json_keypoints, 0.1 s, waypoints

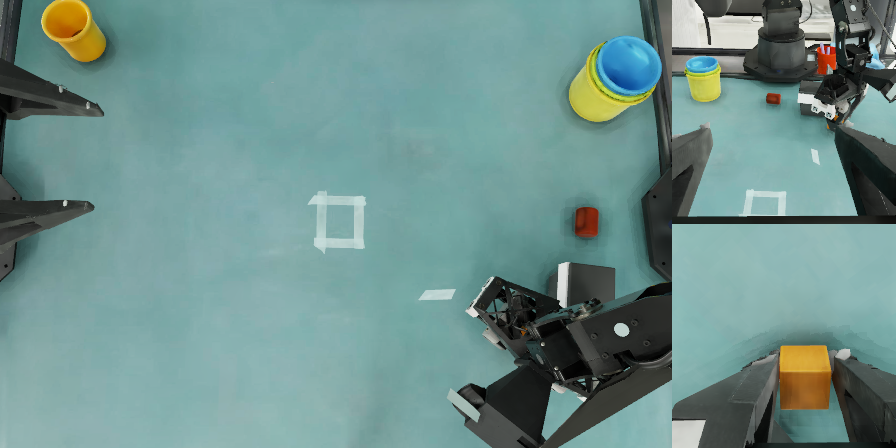R -126 -208 16, 1 0 -100, 63 78 0, 24. L 1 184 293, -1 -100 -7, -100 0 4, 67. Camera -131 7 668, 21 -1 -98, -1 -100 1
{"right": {"points": [-127.1, -207.5, 136.5, -140.1, -225.0, 16.4, -112.3, -190.6, 16.5]}, "left": {"points": [2.1, 304.0, 301.4, -41.8, 184.4, 294.7, 44.7, 184.1, 291.6]}}

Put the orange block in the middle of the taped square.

{"right": {"points": [-126.2, -183.0, 170.0, -131.5, -191.5, 50.0, -118.7, -176.0, 50.0]}, "left": {"points": [2.1, 303.8, 301.6, -41.9, 184.3, 294.8, 44.7, 183.9, 291.9]}}
